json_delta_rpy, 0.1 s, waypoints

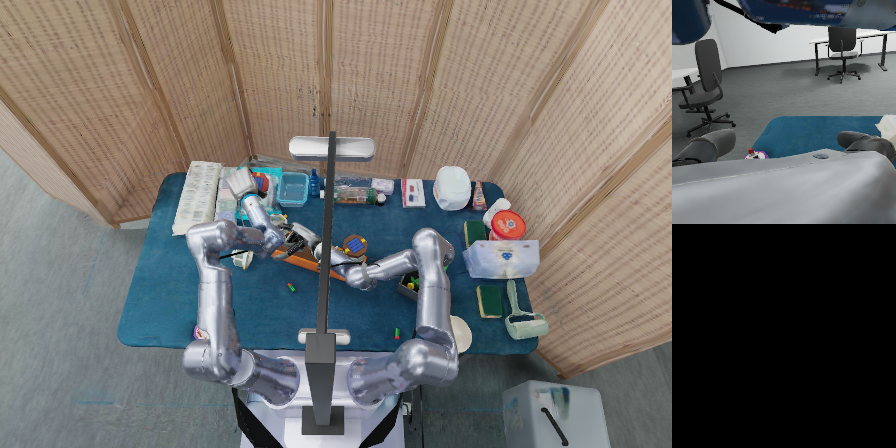R 382 158 260, -28 96 -8, 95 26 -15, 87, tips -17 78 138, -22 154 133, -28 82 85, -45 82 78, -63 85 72. L 599 234 271, 56 -34 -76, 75 60 29, 73, tips -2 79 136, 12 145 149, 16 84 79, 34 89 74, 51 88 66. Camera -188 -7 1331, 52 -1 -85, 2 -100 3

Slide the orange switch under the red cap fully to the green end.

{"right": {"position": {"x": -48.4, "y": -5.8, "z": 4.6}, "rotation": {"roll": 4.1, "pitch": 8.4, "yaw": 3.8}, "grip": 0.90, "thumb": {"thumb_x": 0.0, "thumb_y": 0.1, "thumb_z": -0.1}, "index": {"index_x": -0.1, "index_y": -1.0, "index_z": 0.2}, "middle": {"middle_x": 0.0, "middle_y": 0.0, "middle_z": -0.1}, "little": {"little_x": 0.0, "little_y": 0.0, "little_z": 0.1}}, "left": {"position": {"x": -4.5, "y": -0.1, "z": -1.8}, "rotation": {"roll": -4.3, "pitch": -3.9, "yaw": -6.7}, "grip": 0.26, "thumb": {"thumb_x": 0.0, "thumb_y": -0.2, "thumb_z": 0.1}, "index": {"index_x": 0.0, "index_y": -0.3, "index_z": 0.0}}}
